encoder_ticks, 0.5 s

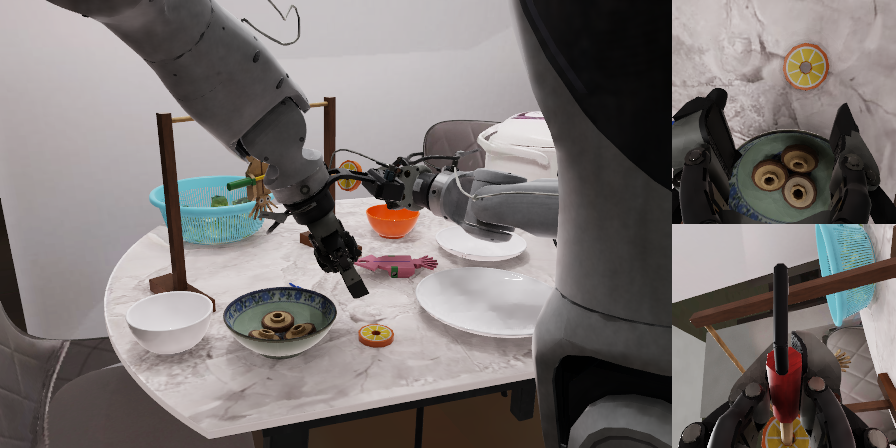R joints -95 -91 75 -97 11 -9 -10, 489 -128 166, 100 5 -1, -2 27 -96, 7. L joints -3 -52 30 -99 49 -38 -14, 321 81 90, -15 -43 -89, -90 43 -5, 72. Camera -193 560 407, 71 -63 -32, -66 -75 0
972,1010,2906,947,2167,1942,1939,7,2009,1459,2391,927,2605,1613,1891,72

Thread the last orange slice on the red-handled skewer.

972,1010,2906,947,2167,1942,1939,0,1996,1417,2413,899,2567,1629,1783,72
